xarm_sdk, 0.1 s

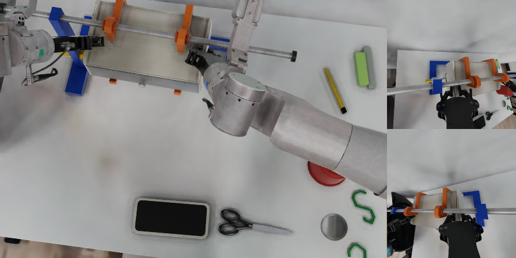R 520 44 200, 63 26 -73, -3 -93 -36, 17. L 516 275 198, 49 -33 -81, -4 -93 36, 17. Camera 129 14 1100, 25 3 -97, 13 -99 0
right.set_servo_cartesian([519.7, 44.5, 199.7, -153.8, -35.1, -17.9])
right.set_gripper_position(209)
left.set_servo_cartesian([516.3, 274.6, 197.7, 156.1, -27.8, 9.3])
left.set_gripper_position(210)

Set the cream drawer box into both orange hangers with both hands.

right.set_servo_cartesian([507.2, 39.0, 208.6, -154.3, -34.8, -17.8])
right.set_gripper_position(206)
left.set_servo_cartesian([506.7, 280.1, 210.3, 156.2, -27.7, 9.4])
left.set_gripper_position(207)
